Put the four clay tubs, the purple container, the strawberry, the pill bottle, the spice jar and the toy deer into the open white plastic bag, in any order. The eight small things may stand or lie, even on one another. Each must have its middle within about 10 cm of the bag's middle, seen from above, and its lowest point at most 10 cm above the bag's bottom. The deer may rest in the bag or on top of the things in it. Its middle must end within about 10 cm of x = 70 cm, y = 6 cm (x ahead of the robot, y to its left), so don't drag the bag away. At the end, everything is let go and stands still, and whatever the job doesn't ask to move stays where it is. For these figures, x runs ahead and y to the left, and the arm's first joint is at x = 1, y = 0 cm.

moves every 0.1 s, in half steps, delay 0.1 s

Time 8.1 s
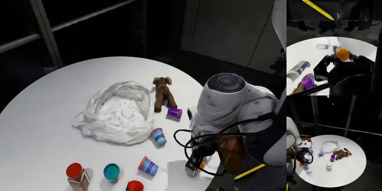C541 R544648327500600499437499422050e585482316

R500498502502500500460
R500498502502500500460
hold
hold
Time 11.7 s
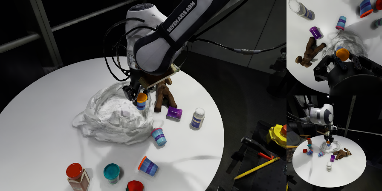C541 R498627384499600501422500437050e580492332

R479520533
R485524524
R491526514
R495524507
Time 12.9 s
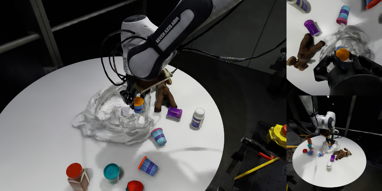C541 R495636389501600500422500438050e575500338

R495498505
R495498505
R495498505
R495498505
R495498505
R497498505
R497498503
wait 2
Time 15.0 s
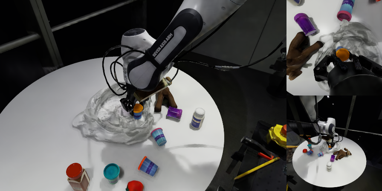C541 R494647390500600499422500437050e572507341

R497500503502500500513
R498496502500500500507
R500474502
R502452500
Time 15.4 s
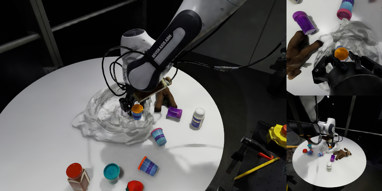C541 R493647390500600500423500437063e572506341

R518420480500504500500
R537392457498510498500
R558398428497514497506
R573414406495520497506
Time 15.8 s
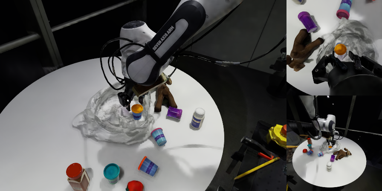C541 R493637390498600502422500438064e574501338

R576438401495520497505
R582456398495522497500
R582468398496524499500
R569476413496522501500
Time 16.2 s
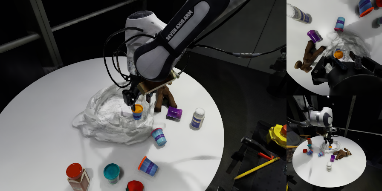C541 R501630379501600501417501444069e580491331

R569480413498522500500
R568480411498522502500
R570488408498524502500
R568492411498522502500
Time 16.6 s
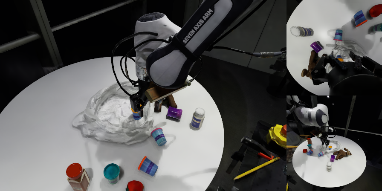C541 R508629370501600500414501449069e584486326

R556492430498518502500
R547504444498516502500
R537514457498514502500
R531518464498512502500
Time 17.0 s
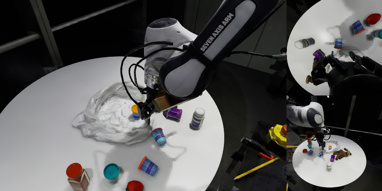C541 R514630362501600500411501455069e587483322

R522522472498510502500
R516522480498510502500
R513524485500508500500
R511524487500508500500
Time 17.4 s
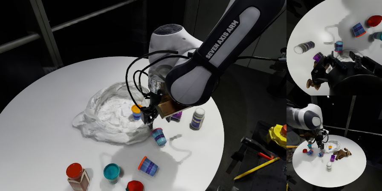C541 R516633360500600500410500456069e586483322

R510526490500506500500
R508524492
R508524492
R509520494
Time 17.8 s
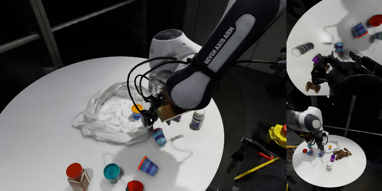C541 R516636359500600499410500457069e585485323

R507514494
R507510494
R505504495
R505504495
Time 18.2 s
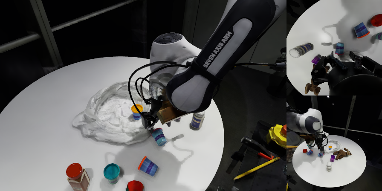C541 R517638359500600499410500457069e584485324

R505502495
R505502495
R505502495
R505502495
R505502495
R505502495
R507502494
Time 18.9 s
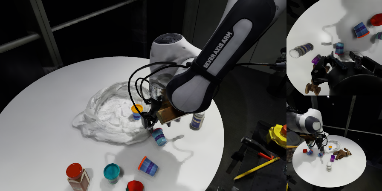C541 R517638359500600500409500458069e584485324

R507502496
R505502497
R504500499
hold
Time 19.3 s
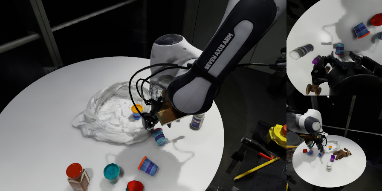C541 R517638358500600500409500459069e583486324

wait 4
R500516498500502500500
R496532499500506500500
R494552501
R492568502
R491568504
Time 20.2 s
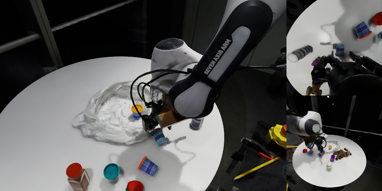C541 R518643358500600500408500461069e581488325

R489564507
R485550507
R485536507
R485522507500500500460
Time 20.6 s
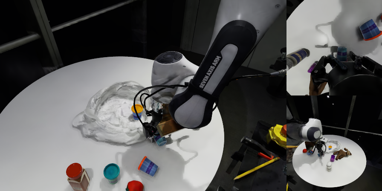C541 R518651357500600500408500461069e577492328

R488512509500500500460
R488506509500500500460
R490502508500500500460
R489502507500500500460
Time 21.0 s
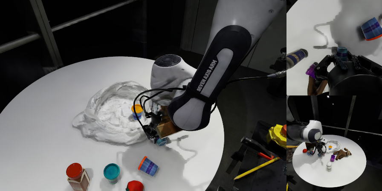C541 R517652358500600500408500461042e575494329

R491502506500500500460
R491502506500500500460
R491502506500500500460
R491502506
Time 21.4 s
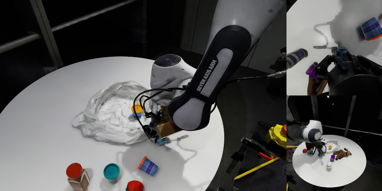C541 R517652358500600500408500461042e575494329

R491502506
R491502506
R495502503
R498484502
R500464500
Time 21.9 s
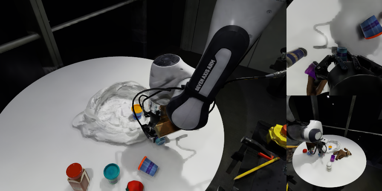C541 R516652359500600500408500461042e575493329

R485430507500502498490
R474396514500506498490
R450384526498510498490
R433386531498514498490
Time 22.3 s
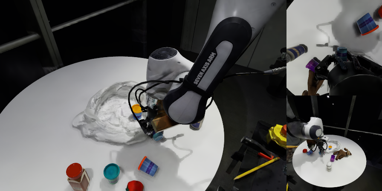C541 R512644362499600502407500462042e577491327

R425408533495516497490
R424432534493518497490
R441460521493514497490
R439472520493514497490
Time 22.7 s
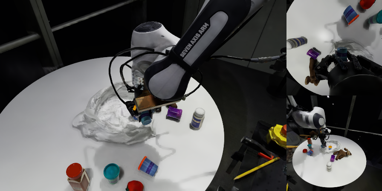C541 R502632368499600503405500468042e579489325

R433482521493514497490
R426486525493516497490
R424488527491516498490
R443494519491512498490
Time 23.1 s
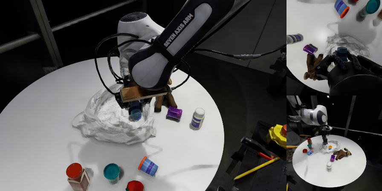C541 R491628374499600503403499475042e576492327

R453508517493510497490
R460516513493508497490
R467516509493508495490
R478522503493506495490
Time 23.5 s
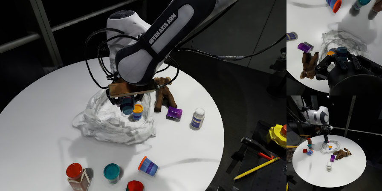C541 R485629377498600502402499478042e572496329

R485522499493504497490
R493522495493504497490
R497518495495502497490
R497516495
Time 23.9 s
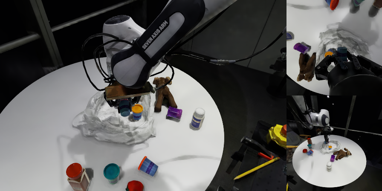C541 R483633377500600502402500480042e570500330

R497514495
R497516495
R497512497
R495508497
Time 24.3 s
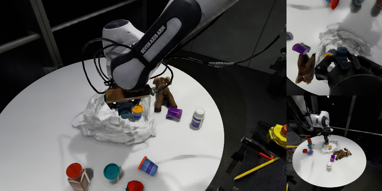C541 R484635377501600501402501480042e568501331

R494502499
R494498499
R494496499
R495496497
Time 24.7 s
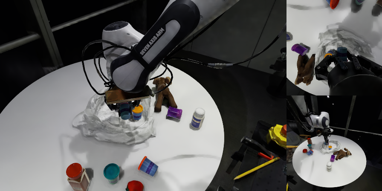C541 R484636377501600501402501480042e568502331

R495498497
R495498497
R497498497
R497498497
R497498497
R497498497
R497498497
R497498497
R493510497497510503490
R492522500498516502490
R492548502498514500490
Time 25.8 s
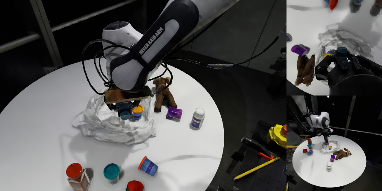C541 R483637377500600500401500483042e567503331

R494570501500510500490
R494576501500506500490
R494574501
R492556502
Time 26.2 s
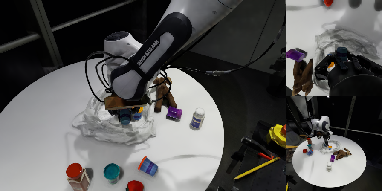C541 R483647376500600500401500487042e564507332

R493538504
R493520504500502502514
R495508503500502502513
R497500503500500500513
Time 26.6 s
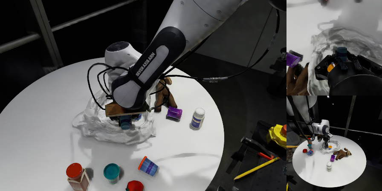C541 R483651377500600500401500488048e562511333

R498500500500500500507
R500476500
R500454500
R514426478498490498500
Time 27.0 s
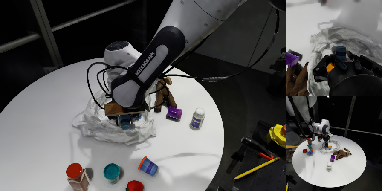C541 R481650378499600500401499488055e563509333

R526402453498478498500
R544406424497464497500
R560418404497456495500
R567442413497460495500
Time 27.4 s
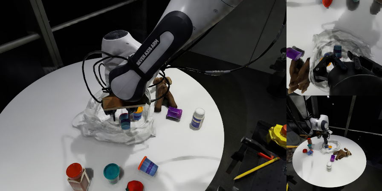C541 R480640374497600501402497480055e566504330

R573456414499456494507
R573464414499452494507
R562470429501458496505
R561470425502456498500
